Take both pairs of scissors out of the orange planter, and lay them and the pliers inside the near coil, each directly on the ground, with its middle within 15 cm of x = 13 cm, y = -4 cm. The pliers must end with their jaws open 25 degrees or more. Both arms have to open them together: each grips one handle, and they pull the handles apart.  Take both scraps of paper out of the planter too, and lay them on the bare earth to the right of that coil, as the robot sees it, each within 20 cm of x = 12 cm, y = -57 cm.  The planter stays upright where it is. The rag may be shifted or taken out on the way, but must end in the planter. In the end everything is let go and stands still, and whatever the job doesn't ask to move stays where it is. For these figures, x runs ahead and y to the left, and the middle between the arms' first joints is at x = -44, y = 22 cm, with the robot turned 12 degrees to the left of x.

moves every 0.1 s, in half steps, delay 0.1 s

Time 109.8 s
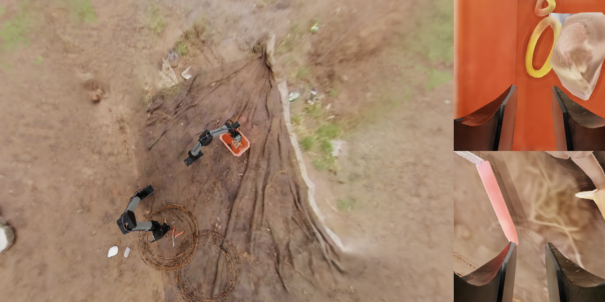C577 R353862123518583447423546545025 L530838358556575465428522434030

R551362507486490489500 L504514521512508466500
R566396520486484489500 L505516519510508475500
R578418527486482489500 L506516521509506482500
R576434523486482486500 L506518518508506486500
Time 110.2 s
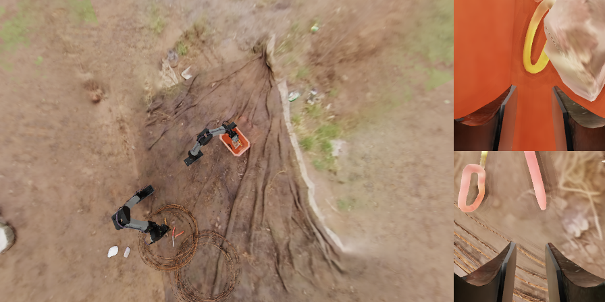C577 R357852128520583448421545541025 L528844360561571465430529435030

R576436515484484485500 L498532512503506493500
R571432501481488482500 L495534503503506497500
R569430494482490481500 L494530501
R557430484481494479500 L495532496
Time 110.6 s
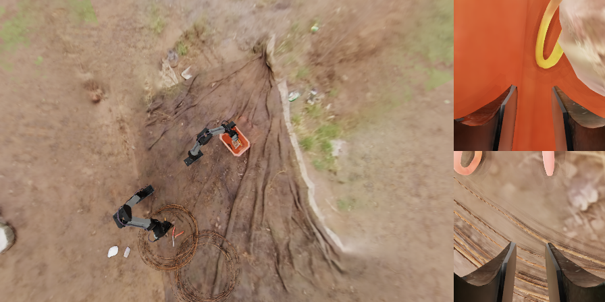C577 R364853136523585452416542534025 L528844363565569467431534436030

R549432475481498479500 L494530495
R541434471481500479500 L494530495
R541434471481500479500 L495530493
R541434471481500479500 L494528495
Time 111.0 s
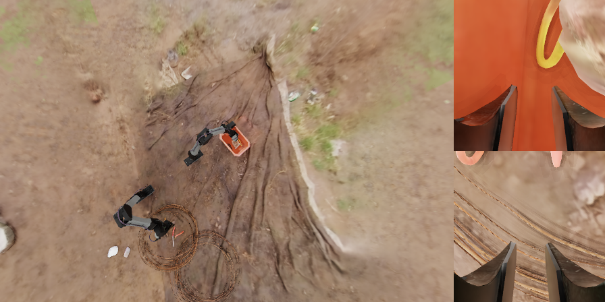C577 R365852136524585452416542534025 L528845363564569467431534437030

R539434470481500479500 L495518496
R538438472482500481500 L498506499
R535448472484500482500
R526464477488500486500
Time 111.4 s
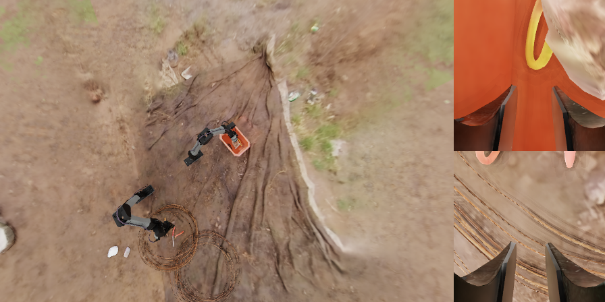C577 R367848135527582449418547532025 L528848362563569465429533438030

R517484485493500492500
R508494493
R504498495
hold
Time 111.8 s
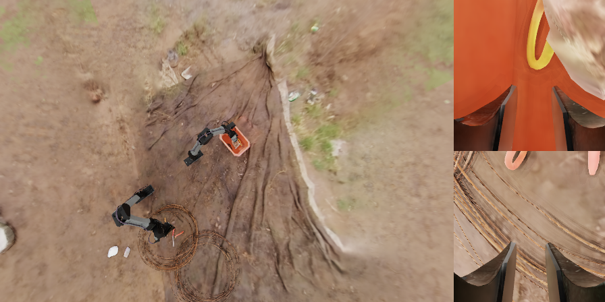C577 R370844133531578446420552530025 L528848362563569465429533438030

hold
R499504502
R499504502
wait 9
L511506496500498500500
L519514492501498498500
L527522486
L529532480
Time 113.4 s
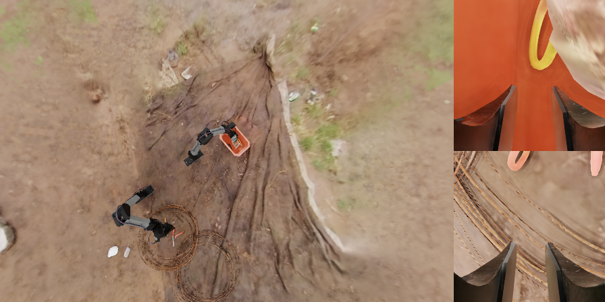C577 R370844133531578446420552530025 L528848363564569466430535438030

L528538471
L526538464
L517530473499498504500
L508524483
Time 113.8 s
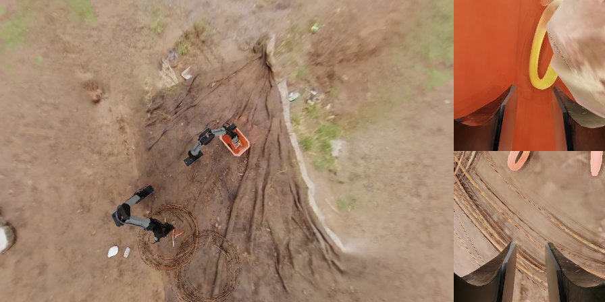C577 R370844133531578446420552530025 L532851359565567465430535438030

L503520493501498506500
L502516494
L502516494
L502516494
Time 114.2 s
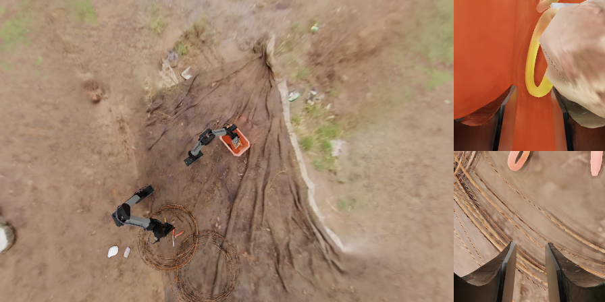C577 R370844133531578446420552530025 L532852359565568465430534438030

L502512494502498504470
L504508495500498503470
L504502498502498501485
L495508493498498506492
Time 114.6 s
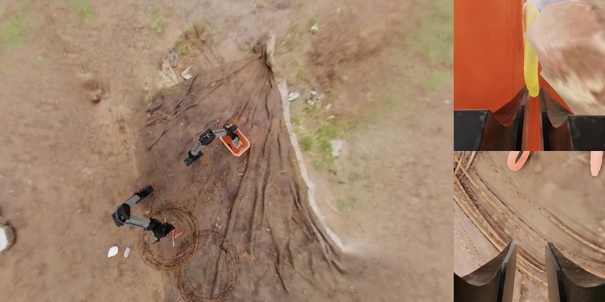C577 R370844133531578446420552530025 L533853359565568466430535437008

L495506493499500504492
L494506495499500504492
L494506495
L494506495
L495506496
L495506496
L495504496
L497504497
L497504497
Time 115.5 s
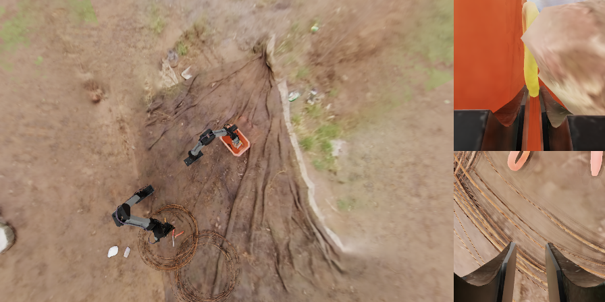C577 R370844133531578446420552530025 L533853358565568466430535437008

L497504497
L499490494
L500478490
L507462482
L510446475
L510424475
L508400478
L509386495498500493492
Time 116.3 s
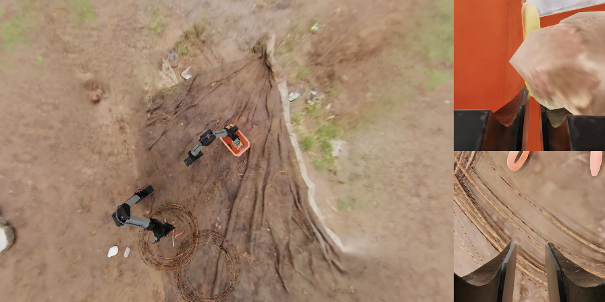C577 R370844133531578446420552530025 L533854355560572465428530437008

L514372511503498487492
L522378520505498481492
L521394519505500481492
L519412518505500481492
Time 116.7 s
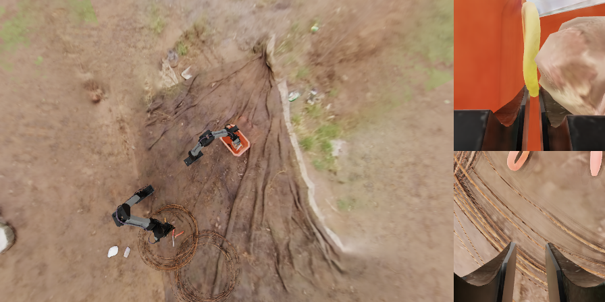C577 R370844133531578446420552530025 L532847353558573464427526436008

L519420518505500481492
L521420519505500481492
L522420520506500479492
L522424518505500481492
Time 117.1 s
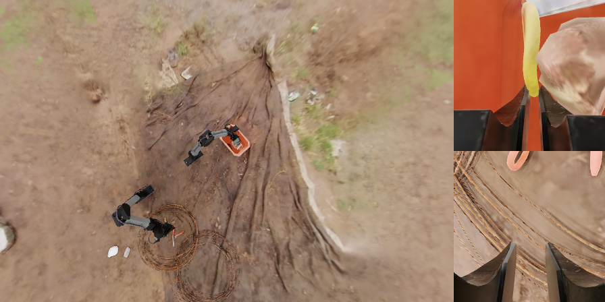C577 R370844133531578446420552530025 L532846353558573464427526436008

L520438511504500483492
L512464507502502488492
L505492504
L502508504
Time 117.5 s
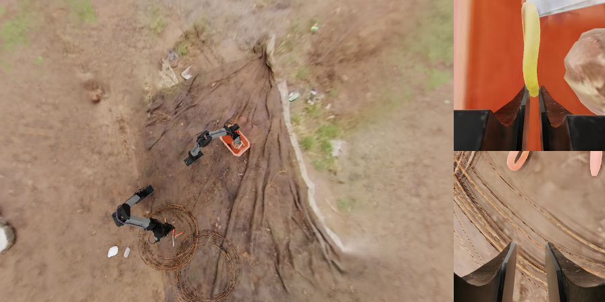C577 R370844133531578446420552530025 L534836354563570466429533438008

L500512503
L500512503
L502512501
L502512501
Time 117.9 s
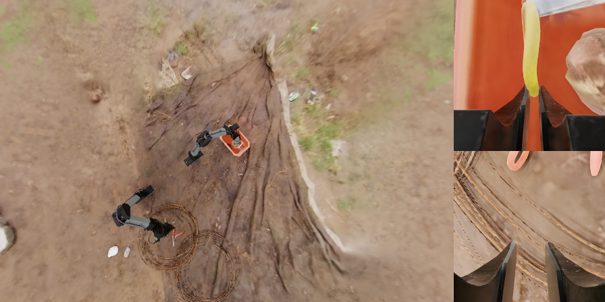C577 R370844133531578446420552530025 L534836354564569465429533437008

L502512501
L500512500
L500512500
L498512499
L498512499
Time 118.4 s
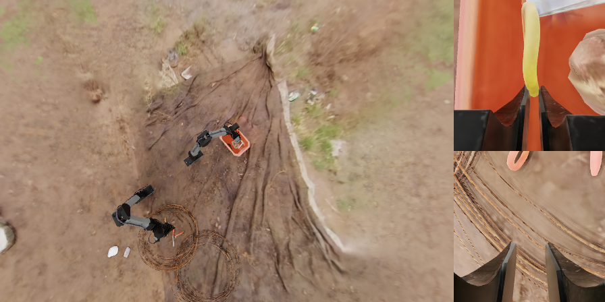C577 R370844133531578446420552530025 L535836354564568465430534438008

L498512499
L496512499
L497508500
L498504499
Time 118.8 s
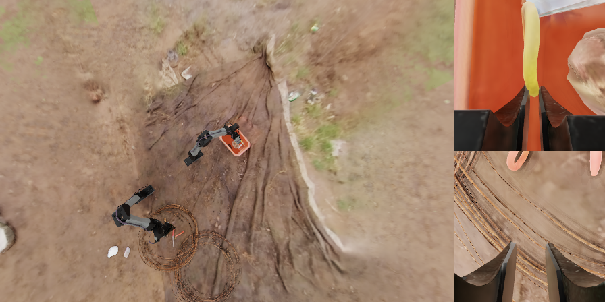C577 R370844133531578446420552530025 L535837354564569465430534437008

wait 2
L498486499
L497468500
L497432500
L498396499
L497366475500504500492
